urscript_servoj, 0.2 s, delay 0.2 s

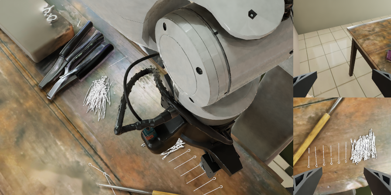R joints -12 -57 -22 -129 161 -22 -75, 189 -42 68, 0 0 -100, -20 -98 0, 60. L joints 130 -63 -167 -127 -15 48 -82, 254 423 289, 76 -30 -58, -37 -93 -1, 90. Camera 356 36 538, -30 -34 -89, -75 66 0
servoj([-0.2096, -0.9938, -0.3772, -2.2560, 2.8046, -0.3890, -1.3078]) # right
rq_move(85) # right
servoj([2.2737, -1.1050, -2.9195, -2.2226, -0.2690, 0.8438, -1.4376]) # left
rq_move(0) # left

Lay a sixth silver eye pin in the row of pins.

servoj([-0.1957, -1.0224, -0.3510, -2.2735, 2.8250, -0.4196, -1.3363]) # right
rq_move(1) # right
